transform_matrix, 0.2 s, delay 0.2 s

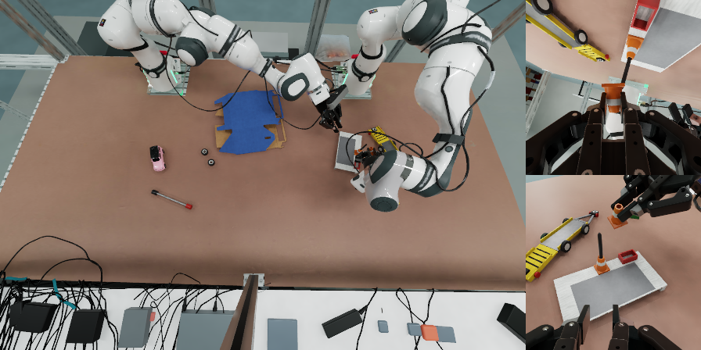R 330 369 114, 49 60 -63, 78 -63 0, 28. L 460 486 146, -76 30 -57, -16 -95 -27, 20. Camera 839 28 932, -32 0 -95, -2 100 1
right matrix: 0.398 0.776 0.490 0.330 0.490 -0.631 0.602 0.369 0.776 0.000 -0.631 0.114; gripper: 0.028
left matrix: 0.626 -0.164 -0.762 0.460 0.115 -0.948 0.298 0.486 -0.771 -0.274 -0.575 0.146; gripper: 0.020

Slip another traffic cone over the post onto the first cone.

left matrix: 0.520 -0.220 -0.825 0.436 -0.060 -0.973 0.222 0.491 -0.852 -0.065 -0.520 0.158; gripper: 0.000
